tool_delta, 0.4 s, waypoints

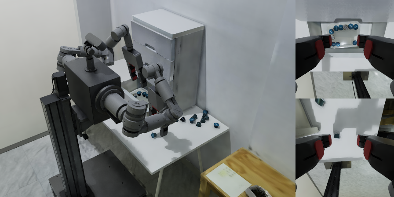R 68 1210 1418, 1 100 -1, 52 -1 -85, 106. L -64 1085 1808, 19 97 13, 55 1 -83, 106. Camera 1316, 0 56 83, 100 0 0

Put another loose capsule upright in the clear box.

R493459542501506496500 L500500500
